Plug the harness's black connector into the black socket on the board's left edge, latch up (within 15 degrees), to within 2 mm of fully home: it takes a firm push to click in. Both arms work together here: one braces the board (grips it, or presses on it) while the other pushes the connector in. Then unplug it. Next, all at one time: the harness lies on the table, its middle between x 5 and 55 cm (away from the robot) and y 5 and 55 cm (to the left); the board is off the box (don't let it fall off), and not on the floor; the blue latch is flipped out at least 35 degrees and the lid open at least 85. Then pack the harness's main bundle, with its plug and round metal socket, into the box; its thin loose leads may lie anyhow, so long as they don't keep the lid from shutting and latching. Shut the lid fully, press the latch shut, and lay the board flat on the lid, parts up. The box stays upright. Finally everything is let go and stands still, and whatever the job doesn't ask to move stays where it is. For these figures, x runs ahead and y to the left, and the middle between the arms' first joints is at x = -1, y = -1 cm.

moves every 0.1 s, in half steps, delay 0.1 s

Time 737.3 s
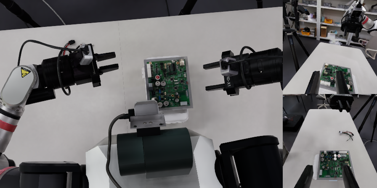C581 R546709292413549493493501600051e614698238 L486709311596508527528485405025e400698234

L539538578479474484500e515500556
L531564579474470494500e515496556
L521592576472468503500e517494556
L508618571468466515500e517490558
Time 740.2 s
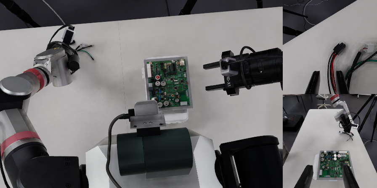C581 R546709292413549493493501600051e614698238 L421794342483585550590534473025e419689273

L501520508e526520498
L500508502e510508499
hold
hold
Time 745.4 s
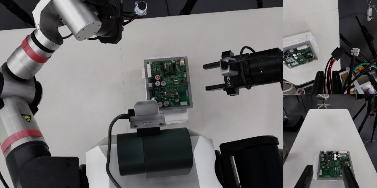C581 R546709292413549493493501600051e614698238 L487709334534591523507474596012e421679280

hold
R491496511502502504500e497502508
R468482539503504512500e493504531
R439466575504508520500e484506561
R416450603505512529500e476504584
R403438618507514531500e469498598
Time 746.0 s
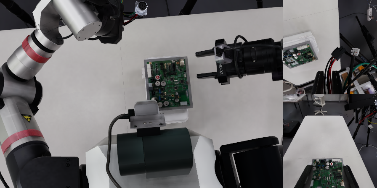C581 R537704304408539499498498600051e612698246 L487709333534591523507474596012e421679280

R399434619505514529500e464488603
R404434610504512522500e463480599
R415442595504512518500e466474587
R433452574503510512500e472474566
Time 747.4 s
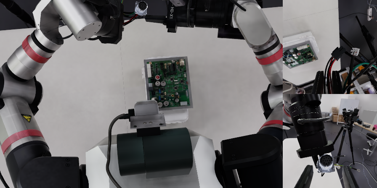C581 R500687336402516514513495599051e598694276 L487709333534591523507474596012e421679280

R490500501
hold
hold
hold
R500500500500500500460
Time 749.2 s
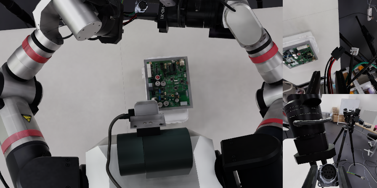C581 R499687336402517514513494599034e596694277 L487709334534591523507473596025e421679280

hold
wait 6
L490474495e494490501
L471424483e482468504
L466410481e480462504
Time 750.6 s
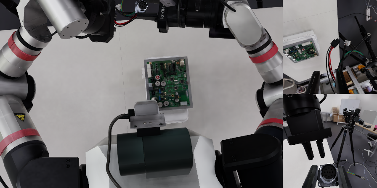C581 R499687336402517514513494599034e596695277 L482697330534591523507473596025e419674281

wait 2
R500502500496502502490e500502498
R502508500485504507490e501508492
R502516500471508513490e501514484
R504524502454512518490e502520478
R506534501440516523490e501526470
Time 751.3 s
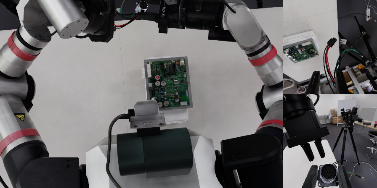C581 R499689337402511516518516597034e596697274 L482697330534591523507473596025e418674281

R510542503429520528490e501530462
R514550503421520533490e502532456
R518556506414522536490e500534452
R524566506410524538490e501534446
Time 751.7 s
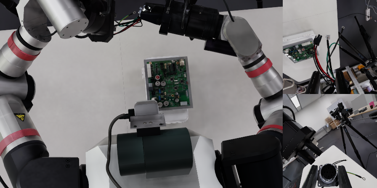C581 R501697338403502526521563575033e596702267 L482697330534591523507473596025e418674281

R530572505410526540490e501532444
R534578505408528542490e501528442
R538582503410528542490e499526442
R540584500416526540490e497522444
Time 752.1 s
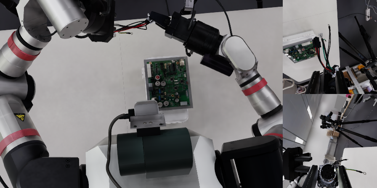C581 R509713339412497548501600507033e596709255 L482697330534591523507473596025e418674281

R541584496422526539490e497518445
R537580491430526538490e499514450
R533572489439524533490e498510456
R529562489449518527490e497508464
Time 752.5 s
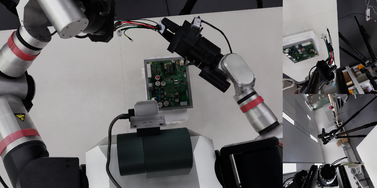C581 R516727339421502562475590464033e596712246 L482696330534591523507473596025e418674281

R521546488466514519490e496506474
R513528493479510512490e499504484
R503512494491504505490e499502494
hold
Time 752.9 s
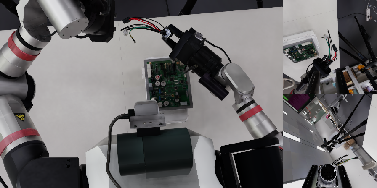C581 R520735338427507568460576449033e595713240 L482697330534591523507473596025e418674281

hold
hold
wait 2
L502504504498496498500e504504500
L504512518491490493500e516508505
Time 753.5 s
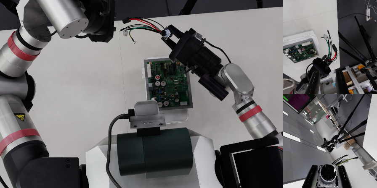C581 R520735337427507568460576449033e595713240 L482697331534591522506474596025e420674282

L511524533483482490500e531514511
L516534542477474488500e543518514
L520544540473472487500e551518515
L521554532471474489500e553518513
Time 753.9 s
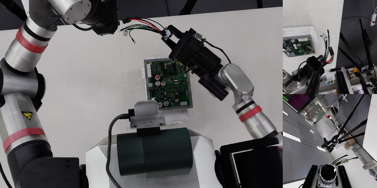C581 R520735337427507568460576449033e595713240 L485704338538591514489490599025e426677284

L522556520470476493500e549516511
L519548512474480496500e541512508
L512530505484488497500e526506504
L506512503494496497500e510504501
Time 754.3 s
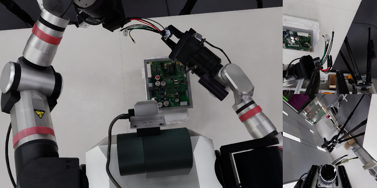C581 R520735337427507568460576449033e595713240 L488712341541591504476506597025e434679285

hold
hold
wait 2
L510514503498502502500e510500503
L523540508496502504500e527496509
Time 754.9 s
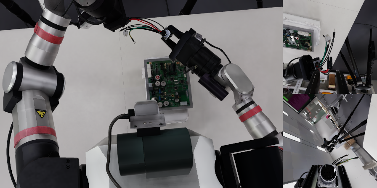C581 R520735337427507568460576449033e595713240 L489714341541591503475508597025e436679286

L527546509493502505500e529496509
L514526503e518498506
L502504500
hold
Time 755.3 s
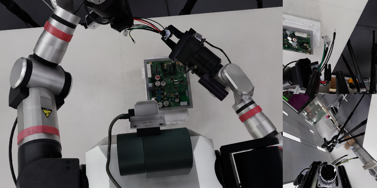C581 R520735337427507568460576449033e595713240 L493720342539592500476510596025e440679287

hold
hold
hold
L500500500500500500475
L500500500500500500475
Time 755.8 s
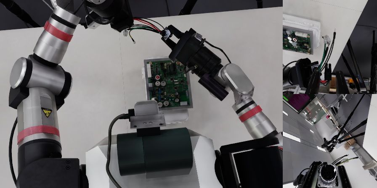C581 R520735337427507568460576449033e595713240 L493720342539592500476510597014e440679287

L500500500500500500486
L500500500500500500489
L500500500500500500489
L500500500500500500489
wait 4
R500500502500498500514
R500500500500498500507
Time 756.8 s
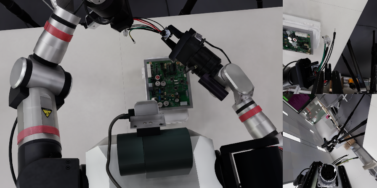C581 R520735337427507568460576449034e595713240 L493720342539592500476510597011e440679287

R500500500500500500506
hold
hold
hold
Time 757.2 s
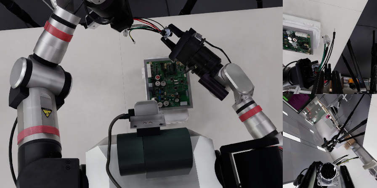C581 R520735337427507567460576449040e596713239 L493720342539592500476510597011e440679287

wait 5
R520498484e510496479
R555494451e522490438
R567494444e523486426
R539498469e512492459
R511496495
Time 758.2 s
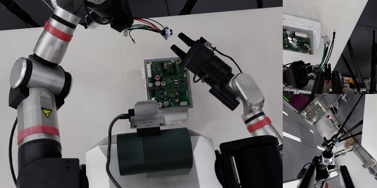C581 R529735329427508567460576448040e599711231 L493720342539592500476510597011e440679287

hold
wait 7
R522514504503500492500e506496501
R579544513509500473500e518488502
R647572520514502453500e530478501
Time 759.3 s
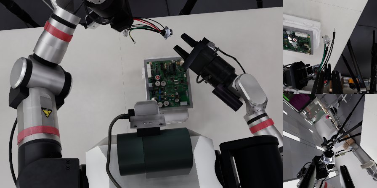C581 R536738330427511567467581451040e601710230 L493720342539592500476510597011e440679287

R685578515517504443500e536472499
R678562504515504451500e532474499
R623536497507502469500e522482500
R553514497501502488500e508492499
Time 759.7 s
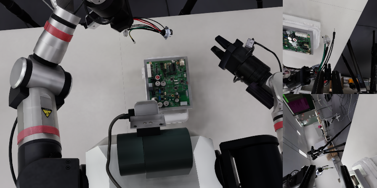C581 R568750332434527570496592460040e606706230 L493720342539592500476510597011e440679287

R510504499
R502504498
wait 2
R487506485503492494500e498502496
R459516444514470481500e492506483
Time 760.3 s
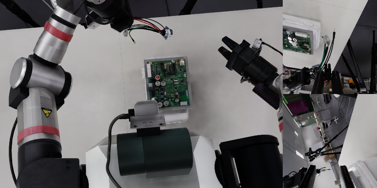C581 R569750331434528570498592461040e607705229 L493720342539592500476510597011e440679287

R429528395525444468500e485510468
R420540362530430463500e480512460
R431542353531428465500e478510458
R452536369527440472500e481506462
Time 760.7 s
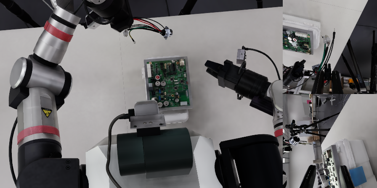C581 R554758304416536540536593490040e604707223 L493720342539592500476510597011e440679287

R474522413516462483500e488504473
R489508465507484495500e495502489
R499502494
hold
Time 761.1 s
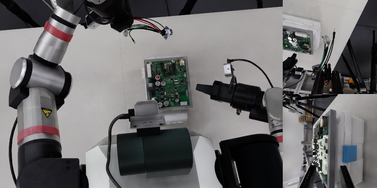C581 R551761293413540528543590504040e601708219 L493720342539592500476510597011e440679287

hold
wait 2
R483508508e491508507
R458528522500502500500e478520520
R449532525e474524524
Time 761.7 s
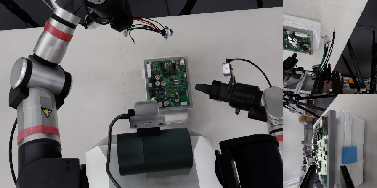C581 R547763296413540529543590503040e600709221 L493720342539592500476510597011e440679287

R471518511e485512513
R494504503
hold
hold
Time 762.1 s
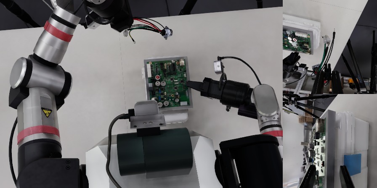C581 R544765297413540529542591504040e598711223 L493720342539592500476510597011e440679287

hold
R500502498498502500460
R500502498498500500460
R500502498500500500474
R498500500500500500483
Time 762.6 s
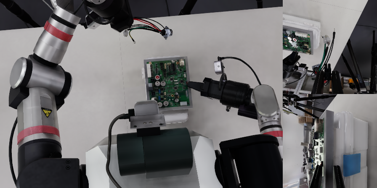C581 R544765297413540529543590503018e598711223 L493720342539592500476510597011e439679287

R498500500500500500483
R500500500500500500483
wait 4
L496504500502502500490e496500500
L488510501506508505490e492500499
L474522500507518513490e490498499
L460532500510526519490e486494499
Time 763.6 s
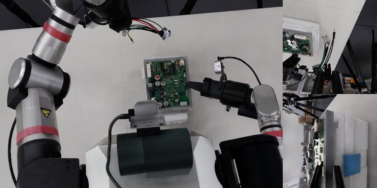C581 R544765297413540529543590503018e598711223 L491722342536593500482507598011e438679287

L446540501512532523490e478492498
L434546498512538527490e474492498
L424550495511542529490e470490495
L414550494509546531490e468490495
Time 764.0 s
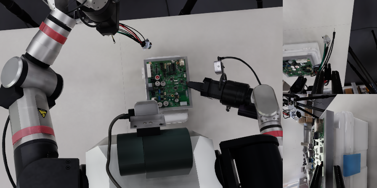C581 R544765297413540529543590503018e598711223 L477731342518598502509497599011e433677286

L405552489503550534490e468488495
L397552486499550534490e469488493
L393548484497548532490e467488491
L391544480493548531490e465490489
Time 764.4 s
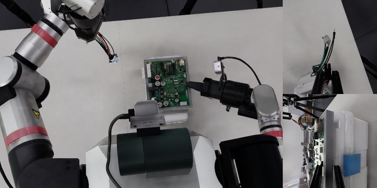C581 R544765297413540529543590503018e598711223 L456741340495600500545502589011e427675285

L396540476491546529490e469490489
L402534477490540525490e471490489
L412526476488534523490e477490492
L426520479488526519490e483492492
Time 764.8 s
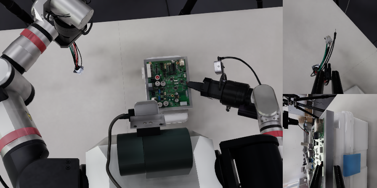C581 R544765297413540529543590503018e598711223 L436748335476597497568519571011e421673283

L445512485491520513490e486494495
L467506491495512508490e492496497
L488502497e496498498
hold
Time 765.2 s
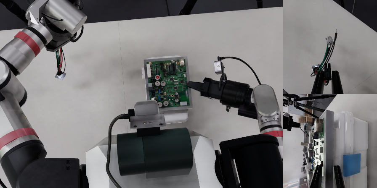C581 R544765297413540529543590503018e598711223 L429750333470595496573526563011e419672282

hold
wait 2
L502502498498504500490e502500500
L514504497496512498490e504502502
L532508497494524495490e508504503
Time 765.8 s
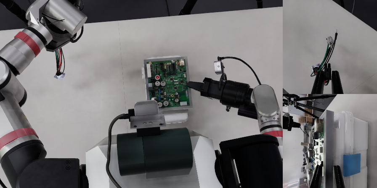C581 R544765297413540529543590503018e598711223 L429751333470595496576527560011e419672282

L551512493492538495490e512506505
L563514488491550493490e514508505
L574516485489560491490e516508505
L582518479489566491490e520510506
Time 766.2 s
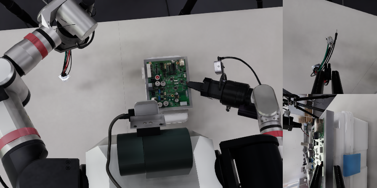C581 R544765297413540529543590503018e598711223 L440753331473596499591526534011e421673283

L591520470487572491490e522510506
L598518465487578491490e524512506
L598518457487580491490e524512506
L599516451487582489490e524510506
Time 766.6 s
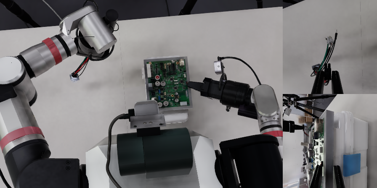C581 R544765297413540529543590503018e598711223 L461757324481598503594519472011e426676284

L595514445487584489490e524510504
L594510438489582489490e524510504
L588510436489580489490e524510504
L580506435491576489490e522510504
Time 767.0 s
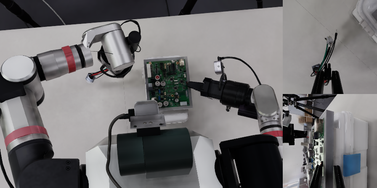C581 R544765297413540529543590503018e598711223 L480760312491600503561508421011e430678285

L570504436493568489490e520508502
L562502439493562489490e518508502
L551500446495554491490e516506501
L540500454497542492490e514504501
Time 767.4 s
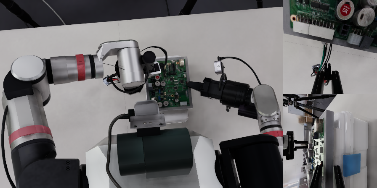C581 R544765297413540529543590503018e598711223 L493761300498600500520500402011e434680285

L531500467497532494490e510502501
L518498482498518496490e508502501
L511498493500506498490e504500500
L504500498
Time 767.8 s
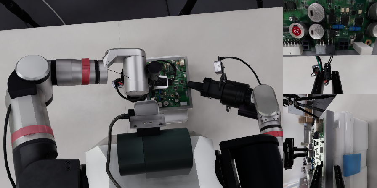C581 R544765297413540529543590503018e598711223 L497761295501600499505499400011e436680285

hold
hold
hold
L510500501e508498503
L522500498500502500490e523494508
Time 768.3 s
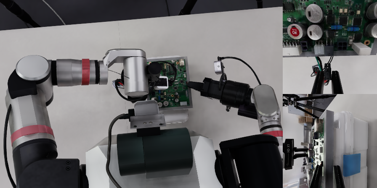C581 R544765297413540529543590503018e598711223 L498761295501600499505499400011e437680286

L524500496e527494509
L514500499e516496505
hold
hold
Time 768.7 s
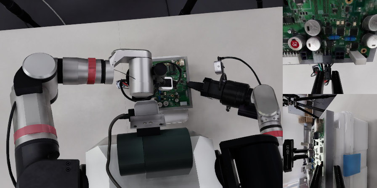C581 R544765297413540529543590503018e598711223 L500761294501600499504499400011e439679287

hold
hold
L504500500
L508500499
L510500499
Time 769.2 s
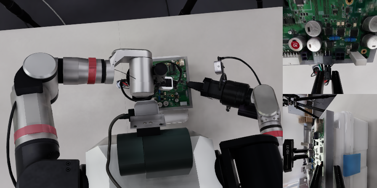C581 R544765297413540529543590503018e598711223 L501761294501600499504499400011e440679287

L510500501
L512500501
L514500501
L512498501
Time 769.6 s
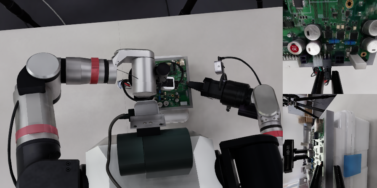C581 R544766297413540529543590503018e598711223 L503761294501600499505499400011e442680287

L508498501
L508498501
L510498501
L510498501
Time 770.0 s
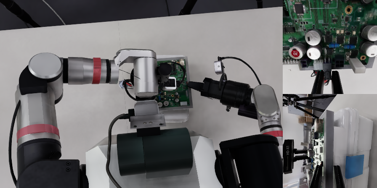C581 R544766297413540529543590503018e598711223 L504761294500600499505499400011e443680287

L512498501
L512498501
L512498501
L514498501
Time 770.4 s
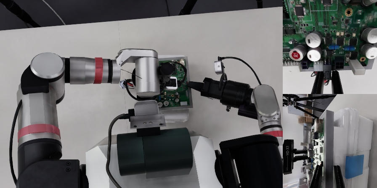C581 R544766297413540529543590503018e598711223 L504762295500600499505499400011e444680287

L516496501
L518496500
R496498498 L520496500
R494498497 L520496500
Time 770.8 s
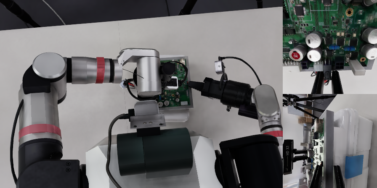C581 R544766298413541529543590502018e598711223 L505762295499600499505499400011e445680287

R494498497 L518496500
R492498497 L518496500
R492498497 L500500500500500500490
R492498497
R492498497
R492498497
R492498497 L484500499e478506496
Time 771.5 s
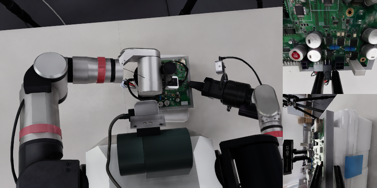C581 R545766298414541530543590502018e598711223 L505762295498600498505499400011e444680287

R492498497 L450498495500502496490e441514485
L438498496e430514479
L460500500e461508488
L492500497
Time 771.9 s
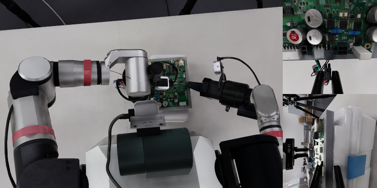C581 R543765297413540529542591503018e598711223 L497761295501600499504499400011e436682285

hold
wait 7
Le498500500
L498500498500496500490e498500500
L495502493498490500490e496500500
